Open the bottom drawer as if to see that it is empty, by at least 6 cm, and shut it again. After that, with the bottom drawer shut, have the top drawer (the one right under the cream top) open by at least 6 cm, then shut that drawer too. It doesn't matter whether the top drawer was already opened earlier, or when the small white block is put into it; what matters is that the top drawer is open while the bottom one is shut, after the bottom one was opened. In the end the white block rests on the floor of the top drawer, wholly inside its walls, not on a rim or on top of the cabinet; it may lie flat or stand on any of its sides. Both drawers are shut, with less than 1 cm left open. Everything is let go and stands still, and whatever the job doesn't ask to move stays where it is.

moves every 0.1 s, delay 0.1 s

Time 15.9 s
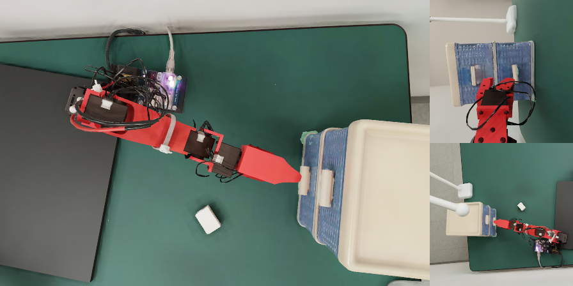C586 R520587246593512466490599506023

R500476498
R499490498499501497500
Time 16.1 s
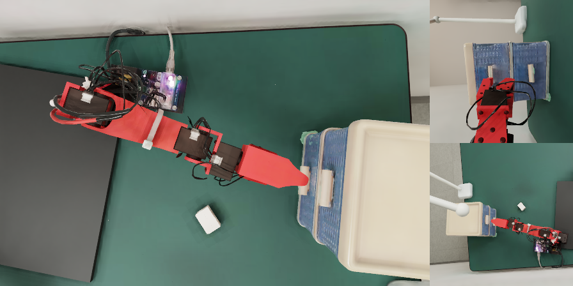C586 R520580245594509466492600505023

hold
hold
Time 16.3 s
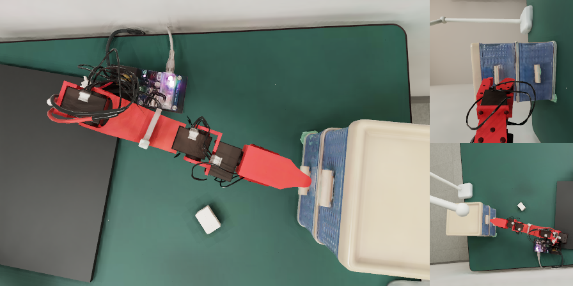C586 R520579245594508466493600505023

hold
R505499498
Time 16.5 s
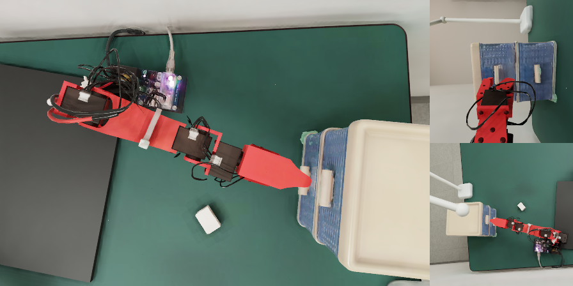C586 R520579245594508466493600505023

R511499496
R513500496499500500500
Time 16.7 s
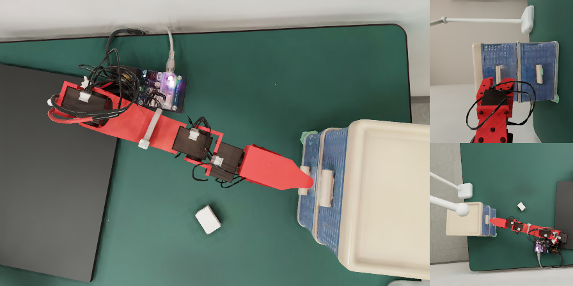C586 R521578245594507466494600504023

R513503497
R509503498500500500496
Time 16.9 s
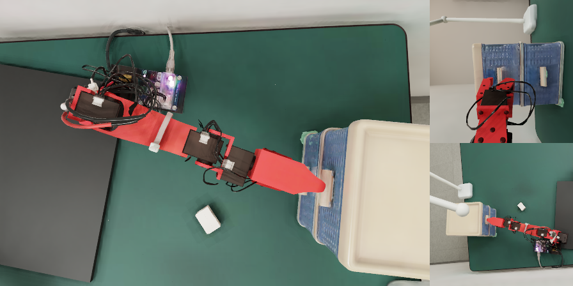C586 R524578244594507466494600504023

R506503499
R503502499500500501478
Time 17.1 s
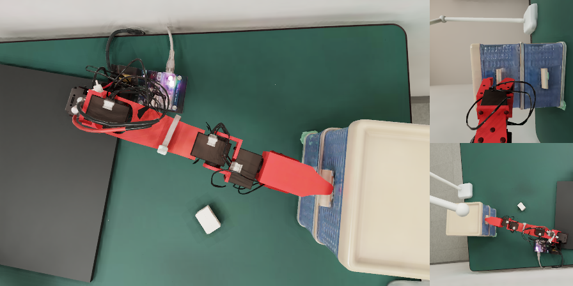C586 R525578244594506466495600504022

R501502500500500501479
R501501500500500501486
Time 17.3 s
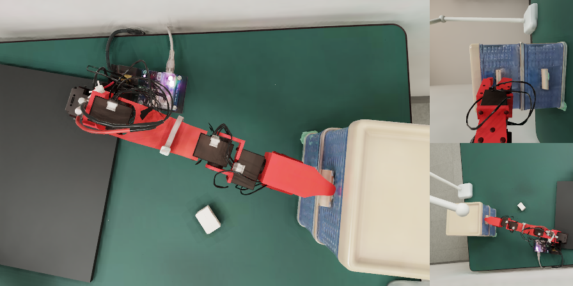C586 R525579243594509466493600505012

R501498500500500499493
R500498500500500498492
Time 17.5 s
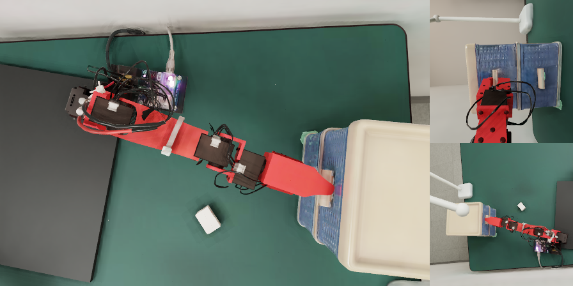C586 R525580243594510466491599505009

R500497500499500498492
R492501500500501499492
R483502500500502499492
